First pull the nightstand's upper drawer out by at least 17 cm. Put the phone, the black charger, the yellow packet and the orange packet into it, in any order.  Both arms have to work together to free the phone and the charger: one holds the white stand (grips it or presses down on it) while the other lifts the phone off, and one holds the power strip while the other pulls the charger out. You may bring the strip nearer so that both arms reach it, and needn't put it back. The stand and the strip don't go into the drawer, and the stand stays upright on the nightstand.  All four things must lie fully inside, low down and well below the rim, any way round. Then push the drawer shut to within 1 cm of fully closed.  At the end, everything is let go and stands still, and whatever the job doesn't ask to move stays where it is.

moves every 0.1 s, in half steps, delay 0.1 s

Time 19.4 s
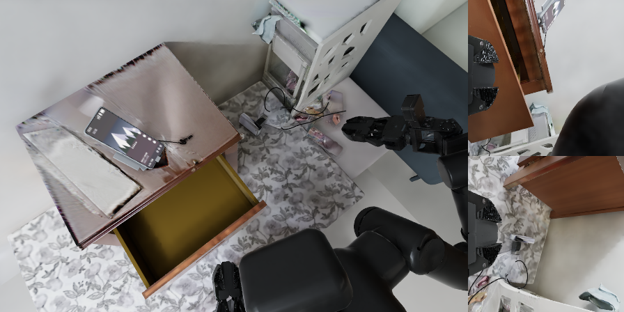C571 R583689341432561541552502585000e647674243 L493689243492489599596527511000e476651115

L518466532515530529500e448530515
L530450543524544547500e421540527
L541444545529554563500e398544543
L549444541531562577500e382534558
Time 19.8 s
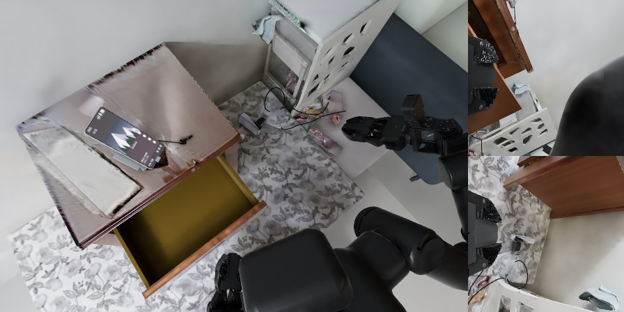C571 R583689341432561541552502585000e647674243 L499683249520479596587548492000e466656119

L553450533533564591500e372518573
L546462526536562604500e370498586
L535476517537558612500e375472596
L516488515538552618500e388444598
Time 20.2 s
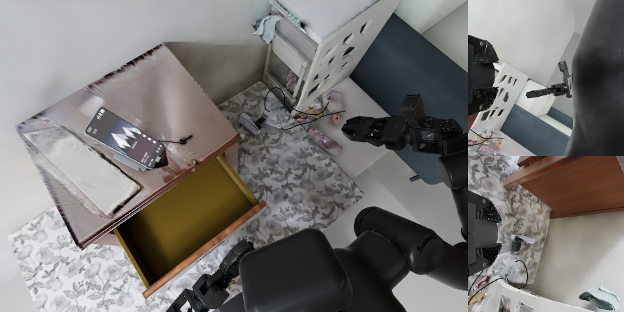C571 R583689341432561541552502585000e647674243 L510675254575499566519596480000e439655136

L497496518538544623500e405420596
L477494523540536622500e428400586
L462484529540528615500e452390574
L457474533540520605500e475390559
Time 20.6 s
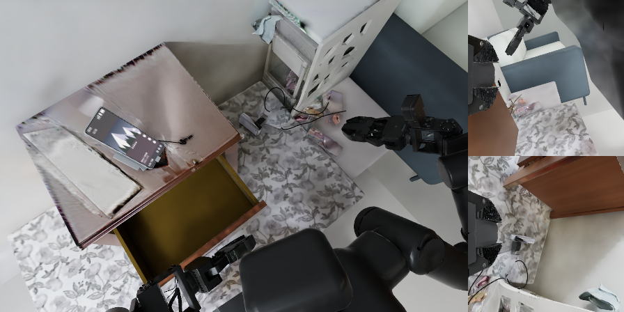C571 R583689341432561541552502585000e647674243 L507676258572545552444583505000e424641152

L455466531539514591500e493396542
L461462528534510574500e504410528
L469466524526506555500e508432519
L482476514515504532500e506460512
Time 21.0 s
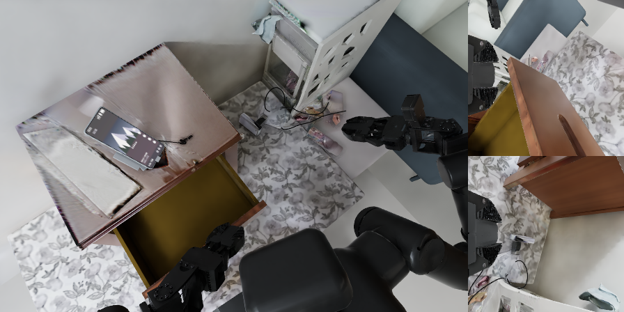C571 R583689341432561541552502585000e647674243 L499671264542567560409534526000e421623160

L494488505507502513500e504484505
hold
hold
hold
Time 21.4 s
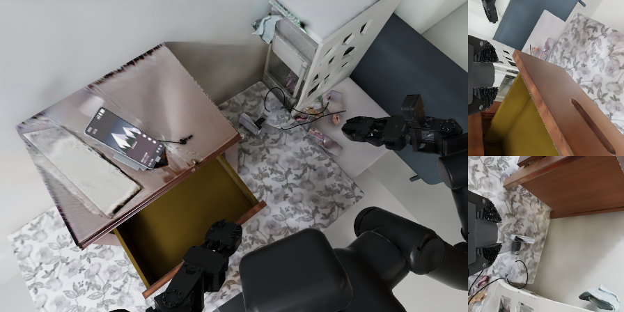C571 R583689341432561541552502585000e647674243 L497668265536568563407523529000e422618162

hold
L493496509500496500500e501492506
L471484538500484503500e501480516
L438470571502470504500e501466531
L411454598505458506500e501456544
L385442616504446508500e505446559
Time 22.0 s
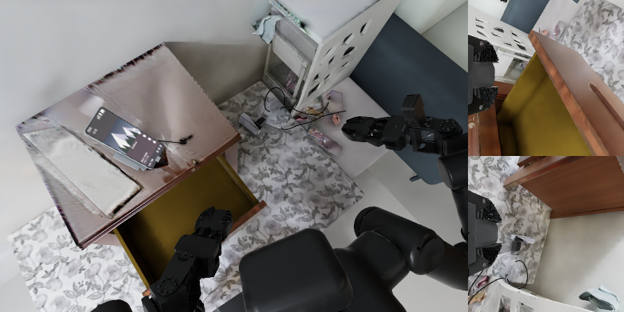C571 R583689341432561541552502585000e647674243 L488664275524568569403520514000e422613166

L371436620501438508500e510440576
L364432617501432508500e514440587
L366434604499430507500e520444594
L378440585496428505500e527450599
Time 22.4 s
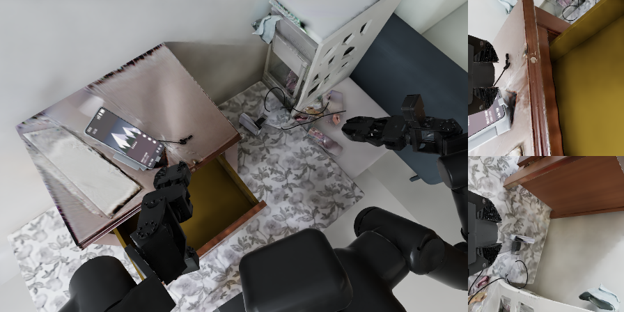C571 R583689341432561541552502585000e647674243 L460650299484567572406513468000e425602182

L399450566493428502500e533456604
L424462545490434500500e537466602
L451474528490440497500e536478594
L473484515489448494500e536486584
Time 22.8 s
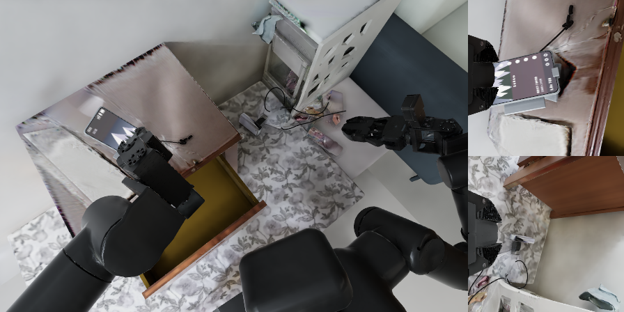C571 R583689341432561541552502585000e647674243 L439640310450570551434508425000e431593201

L494494505489458494500e532492570
L502498501492468494500e525496552
L506500502494482495500e517498531
L502500501497494498500e506500512
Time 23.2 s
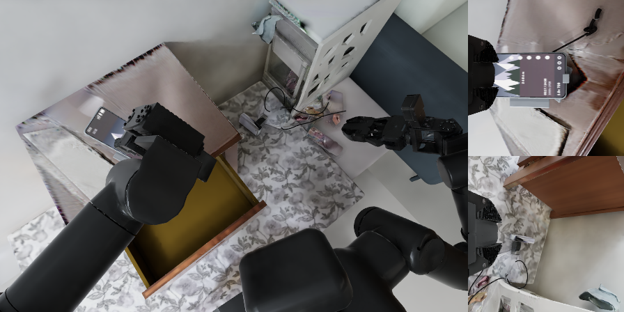C571 R583689341432561541552502585000e647674243 L437638311441575530458504409000e437591214

hold
hold
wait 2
R495496504501498498500e504496508
R481484511504490495500e511486531
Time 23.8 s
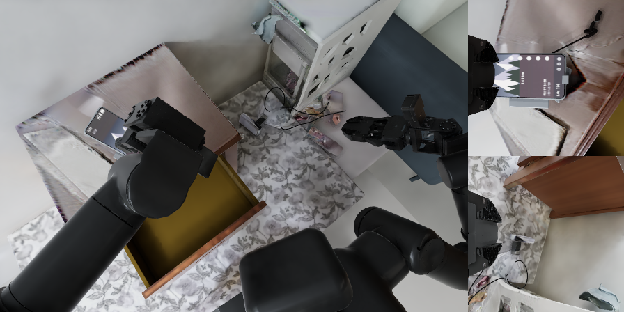C571 R582689341432561540552502585000e648673246 L437638311441576529459503409000e438591215

R462468519506480492500e521472562
R443454524511472489500e524458587
R425444525514466485500e520444604
R411440520514462485500e512434618
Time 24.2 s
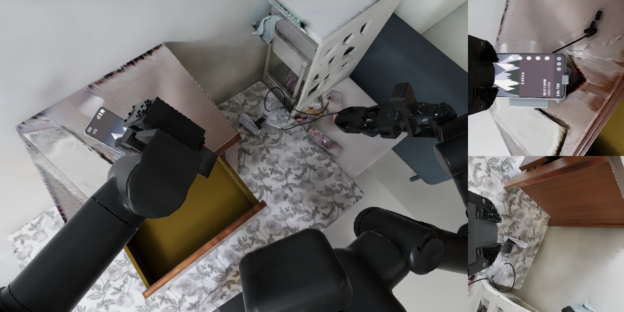C571 R571680345430564531534492594000e651665261 L437638311441576529459503409000e438591215

R402440512514460485500e500428621
R398444502512460484500e486426619
R401452494511462486500e477430608
R413462488510468487500e473440588
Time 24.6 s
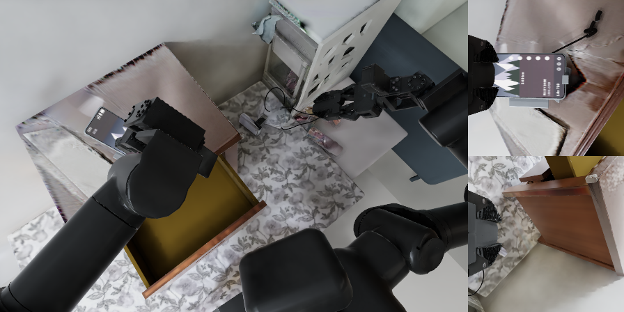C571 R553670346430569519508482598000e650653281 L437638311441576529459503409000e438591215

R433472486507476491500e473454565
R459484491504486495500e482472537
R484492498e493490512
hold
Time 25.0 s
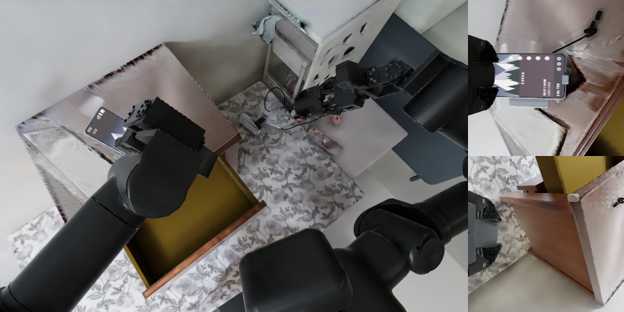C571 R541665344431572511493478597000e646644294 L437638311441576529459503409000e438591215

hold
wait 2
R498496503e499498502
R488490509500496500500e493490512
R475482516500492500500e485478526
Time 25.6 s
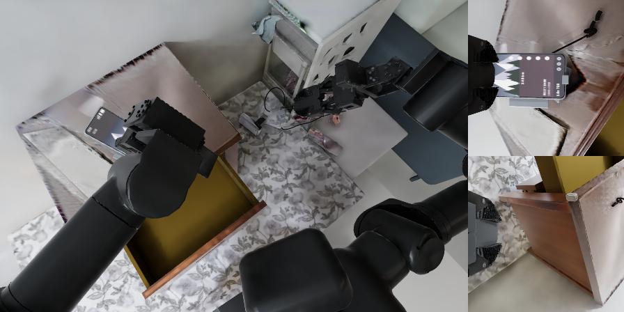C571 R540664344431572511492478597000e645643295 L437638311441576529459503409000e438591215

R460474522499488502500e474466540
R445468528496484502500e462460552
R428464530496482502500e447456562
R411464530495480504500e432456569
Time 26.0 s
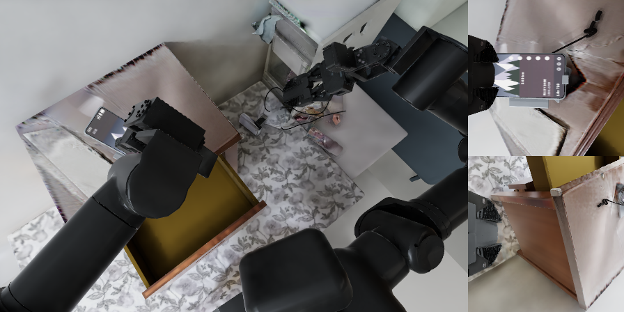C571 R528657349430571502481479596000e636635306 L437638311441576529459503409000e438591215

R395466525492476504500e416460572
R380470518489474507500e402468574
R367474511488474509500e389478568
R359484499485472509500e378488562
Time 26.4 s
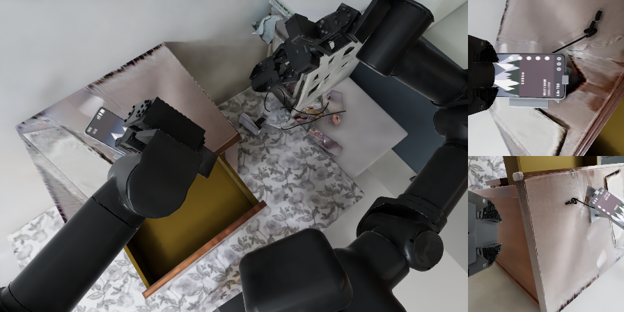C571 R507651352428568486466482592000e620629318 L437638311441576529459503409000e438591215

R353492487484472511500e370500554
R353502477483474512500e367512541
R356510467480474512500e367522531
R365518456477474513500e370532518
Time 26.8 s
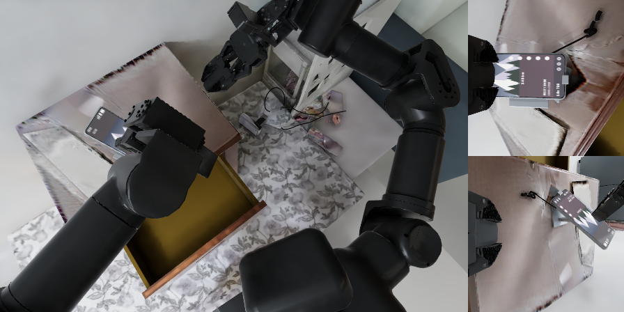C571 R476649348428560464448489585000e593629329 L437638311441576529459503409000e438591215

R377524450477478513500e378538507
R391528448479482511500e390540495
R404528448480484510500e400538488
R421528452481486508500e414536484
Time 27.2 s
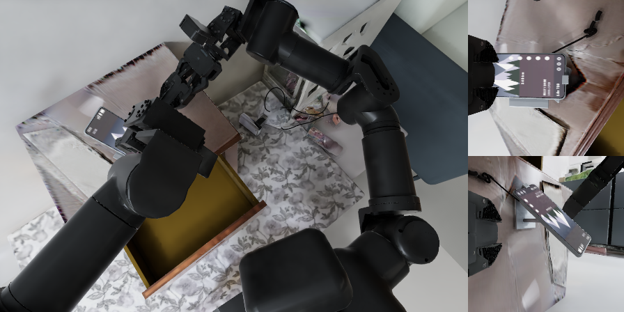C571 R451653336431547445436495576000e569635330 L437638311441576529459503409000e438591215

R439524458485488506500e432532483
R458520470489492504500e453524486
R475512483493496502500e476514492
R492506497e494506498
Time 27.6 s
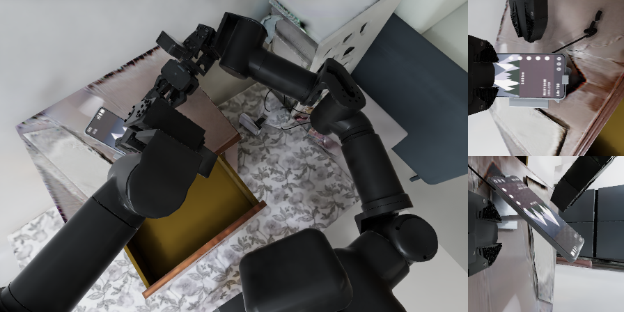C571 R439657328434538435430500571000e556641327 L437638311441576529459503409000e438591215

hold
hold
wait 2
R492504491 L493502502500500500540
R485508483 L489504504501500498540
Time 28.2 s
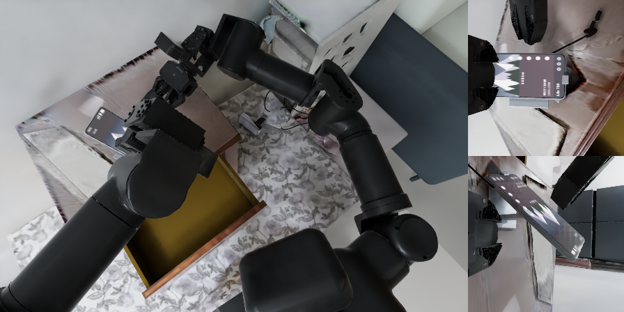C571 R439658328434538435430500571000e554641326 L437638311441576529459503409003e438591215

R483508482 L486506505500498500540
R485508483 L488510503500498500540e515482494
R483508482 L488514503499500502540e516478492
R488508486 L485508496498498503536
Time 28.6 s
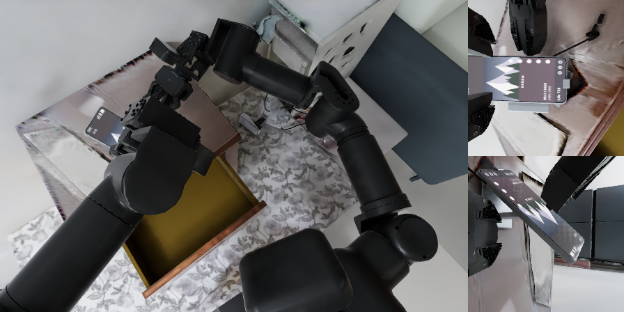C571 R435659324434538435430500571000e553642326 L436639313443576530459505409053e438591215

R491510488 L486514499499498502523
R492512491 L483518502499498502511
R492512491 L483518502e506492499
R496510495 L484518501e508490499
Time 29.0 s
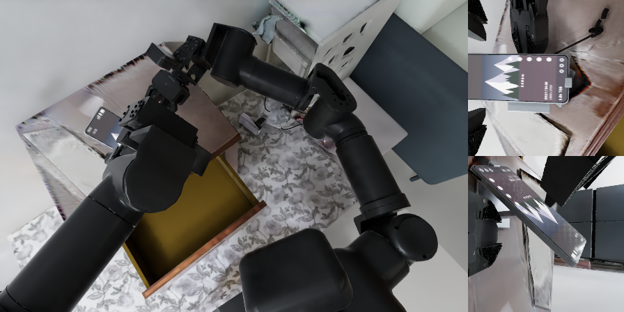C571 R434660322434537435430500571000e552642325 L434641313442576530459505409083e439590215

R498510499 L484512501
R500510500 L483514499
R500510500 L486514499
R500508500 L487516500
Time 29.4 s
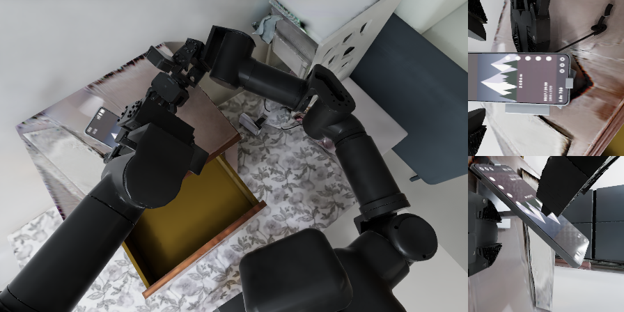C571 R433662322434537435430500571000e552643325 L433643314442576530459505409083e440589215

R500508500 L487514500
R500508500 L487514500
R500510500 L487512500
R500510500 L487512500
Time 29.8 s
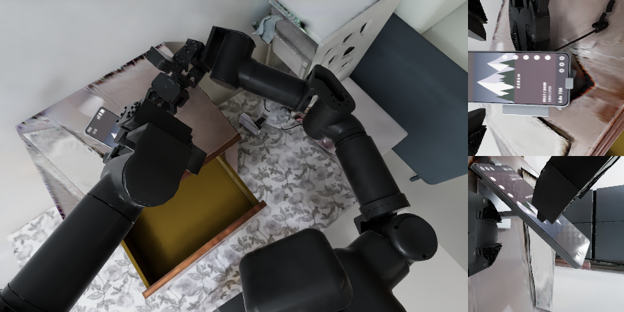C571 R433662322434537435429500571000e552643325 L432645315442576530459504409083e439589215

R500510500 L488510499e504494498
R500512500 L488510499e504494498
R500512500 L490508497
R502512501 L490508497
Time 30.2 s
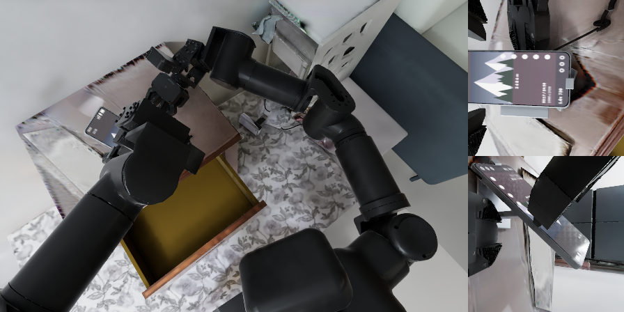C571 R433662322434537435429500571000e552643325 L431646315442576530459504409083e440589215

R502514501 L491508498
R500514500 L488510499
R500514500 L488512499
R502516501 L488512499
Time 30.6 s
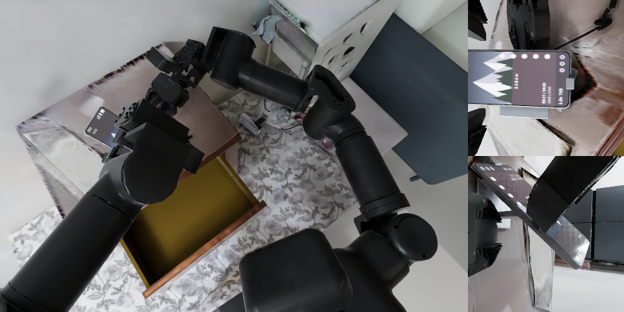C571 R433662322434537435429499571000e552644325 L430647315442576530459504409083e440589215

R502518501 L488510499
R500518500 L488510499
R500518500 L488510499
R502518501 L490508497
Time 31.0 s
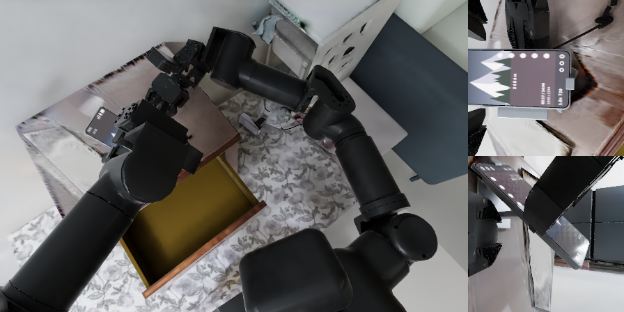C571 R433662322434536434429499571000e552644325 L430648316442576530459504409083e439590216

R502518501 L491506498
R502518501 L492504497
R500518500 L492506497
R500518500 L494504498
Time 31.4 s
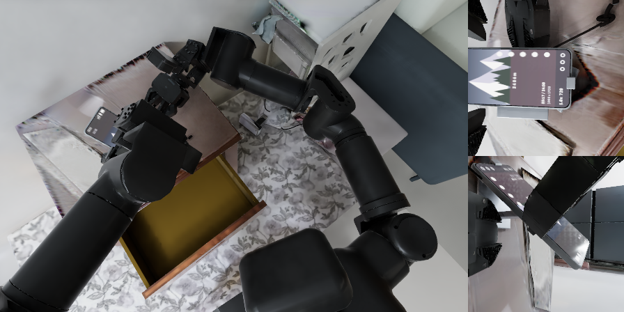C571 R433662322434536434429499571000e552644325 L429648316442576529459504409083e439590216

R502518501
R502518501
R500518503
R500518500
R500518500
R502518501
R502518501
R502518501
R502518501 L500500500500500500460
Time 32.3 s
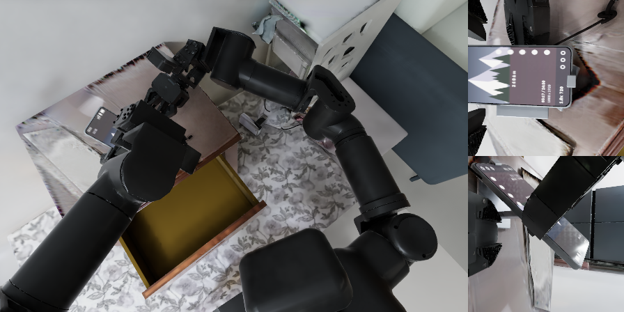C571 R433662322434536434429499571000e552644325 L428649315441576529460504409083e439590216

R502518501 L500500500500500500460
R502518501 L500500500500500500460
R502518501 L500500500500500500460
R502518501 L502500501500500500460
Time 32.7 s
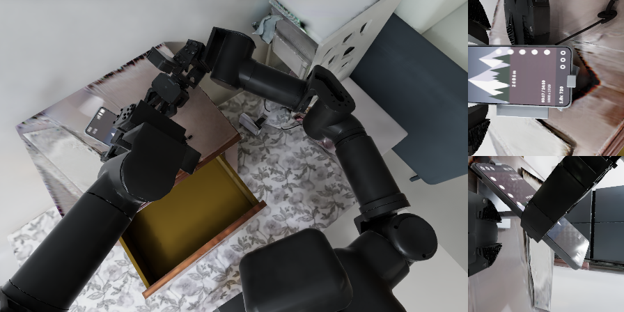C571 R433662322434536434429499571000e552644325 L428648315441576529460504409073e439590216

R502518501 L502500501500500500460
R502518501 L496494502
R502518501 L489490504
R502518501 L485484506
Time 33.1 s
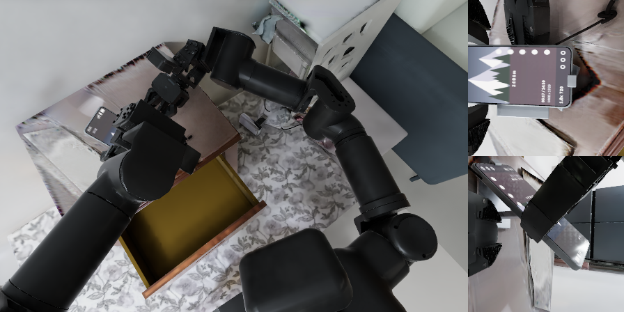C571 R433662322434536434429499571000e552644325 L428648316441576529459503409073e439590216

R502518501 L485480506
R502518501 L489474504
R502518501 L494470501
R502518501 L499466502
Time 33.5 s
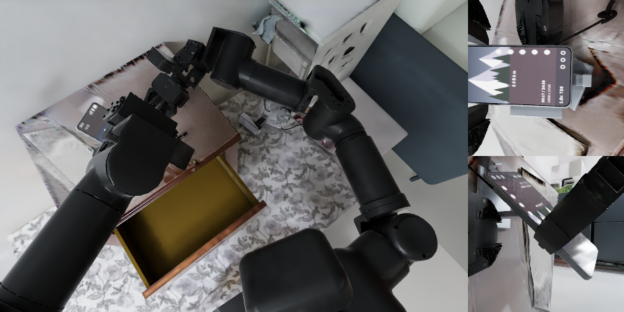C571 R433662322434536434429499571000e552644325 L425645316441576528460503408073e439590216

R502518501 L503462502
R502518501 L506458505
R502518501 L508456506
R502518501 L509462505
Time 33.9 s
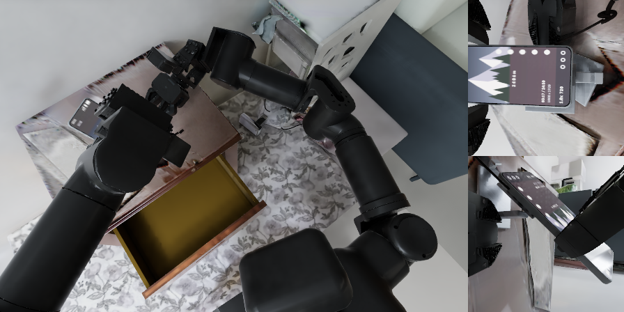C571 R433662322434536434429499571000e552644325 L424640316441576527460502408073e440589215

R502518501 L509476505
R502518501 L509486505
R502518501 L508490503
R502518501 L508490503
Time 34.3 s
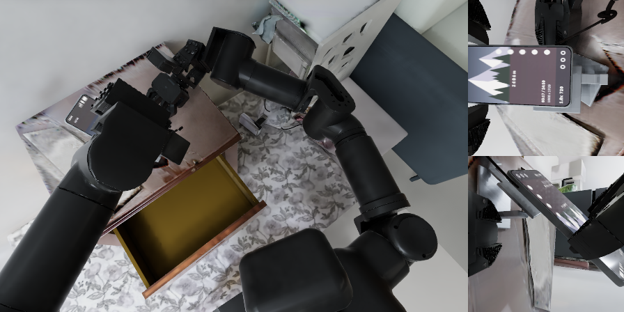C571 R433662322434536434429499571000e552644325 L424637316441576528460503408073e441588215

R502518501 L508490503
R502518501 L506492502
R502518501 L504494501
R502518501
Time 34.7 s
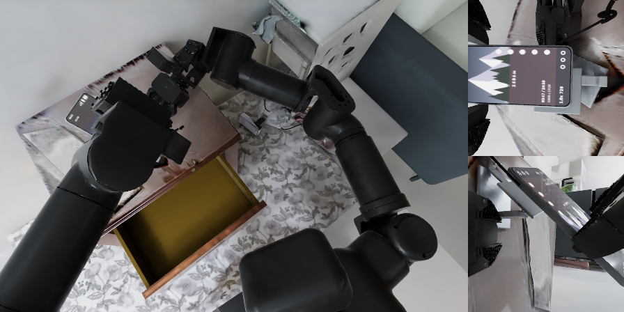C571 R433662322434536434429499571000e552644325 L425636317441576529460503408073e441588215

R502518501
R502518501
R502518501
R502518501
R502518501
R502518501 L502502497501500498490e498500496
R502518501 L511506493502500494490e499496492
R502518501 L524510486503498487490e501492483
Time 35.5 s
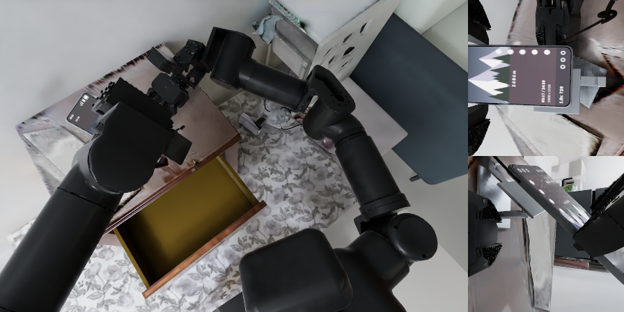C571 R433662322434536434429499571000e552644325 L427636316443577529460505409073e441587214

R502518501 L532516475503494480490e503486477
R502518501 L538524464502490474490e503484470
R502518501 L542530452501486473490e504482462
R502518501 L547534443500484470490e504482455
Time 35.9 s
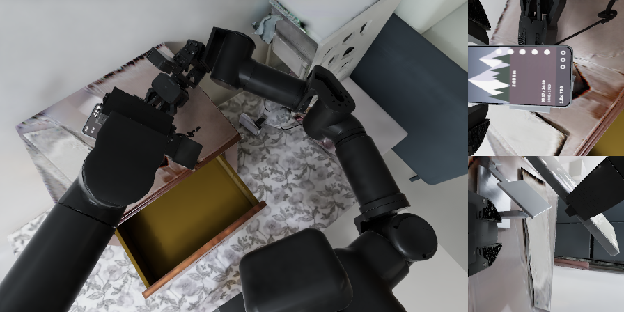C571 R433662322434536434429499571000e552644325 L435639311454584529465513407073e442585209

R502518501 L550538435500482467490e505480451
R502518501 L546540427500476467490e506482446
R502518501 L545542419497472468490e509484443
R502518501 L543546409496470469490e507486442
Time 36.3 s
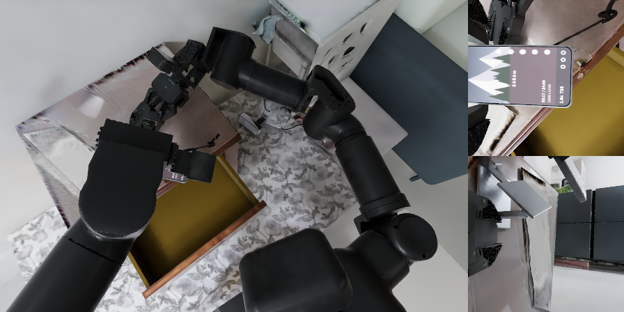C571 R433662322434536434429499571000e552644325 L447646298472593525482520404073e443581200

R502518501 L539548404494468472490e508488441
R502518501 L536550399490466474490e509490443
R502518501 L530552396490466477490e510492445
R502518501 L524550397488466480490e509496446
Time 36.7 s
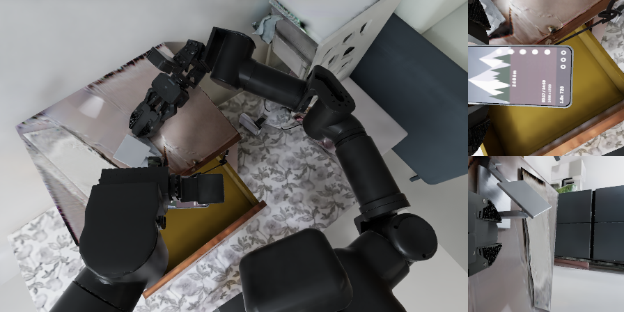C571 R433662322434536434429499571000e552644325 L457655279488598516508517402073e445579189

R502518501 L521548398485466483490e507498452
R502518501 L520544406487470487490e506500456
R502518501 L515540415487474490490e505502461
R502518501 L511534427489478491490e503502470
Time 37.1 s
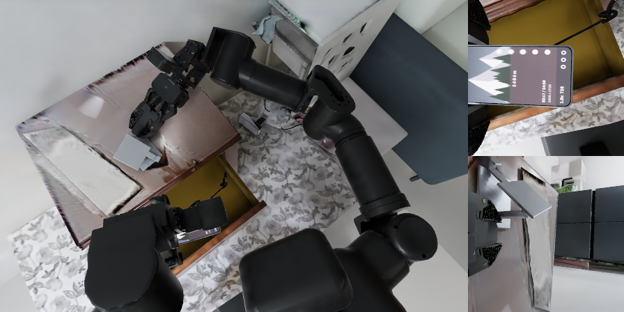C571 R433662322434536434429499571000e552644325 L463664259497600505531506405073e447578180

R502518501 L507526445492484494490e501504476
R502518501 L501516466495490496490e501502486
R502518501 L498508486e501502496
R502518501 L496506495
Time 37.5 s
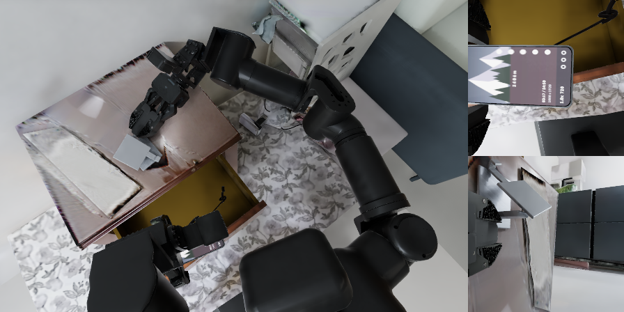C571 R433662322434536434429499571000e552644325 L465668250500600501539501408073e447578175

R502518501 L495506496
R502518501 L495504496
R502518501 L495504496
R502518501 L495506496
R502518501 L497504498
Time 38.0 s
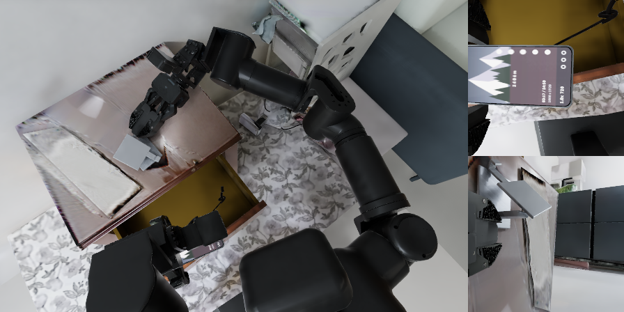C571 R433662322434536434429499571000e552644325 L465668250500600501540501408073e447578175

R502518501
R502518501
R502518501
R502518501
R502518501
R502518501
R502518501
R517496518e509494505
R548454550e524472511
R556432561e530462513
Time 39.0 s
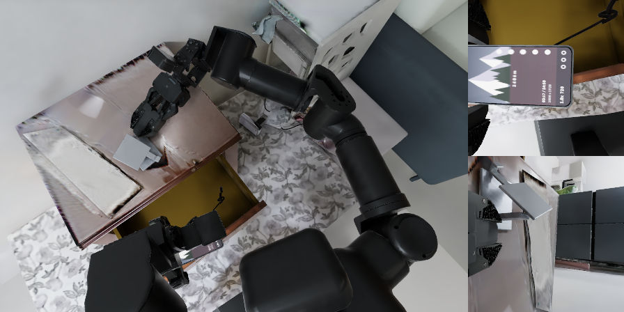C571 R436661323435537434429501570000e553643326 L464669250500600500540500408073e447579175

R529448538e519474508
R506484505
hold
hold
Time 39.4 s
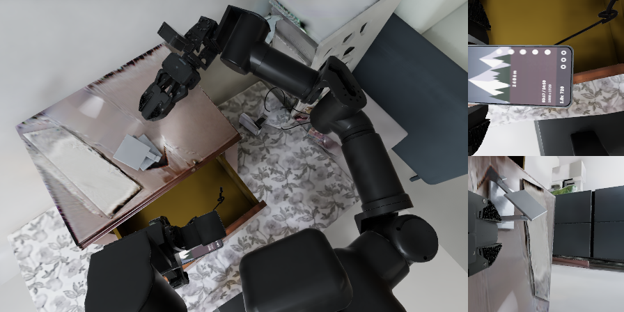C571 R441653330434538435430500571000e556639327 L464669250500600500540500408073e447579176

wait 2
L490516510499502502490e496500515
L465560531500506503490e483504542
L444618546499512502490e467514575
L439662533496516499490e456528595
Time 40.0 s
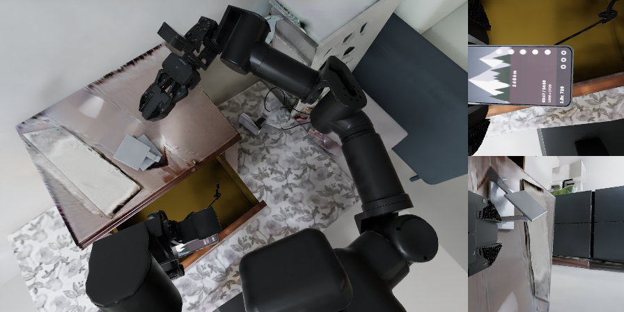C571 R441653330434538435430500571000e556639327 L459676255498600503536503407073e445580181

L451680510494516498490e454538598
L471662488494516495490e462540585
L490610480494512495490e476530557
L498546486495504496490e490514525
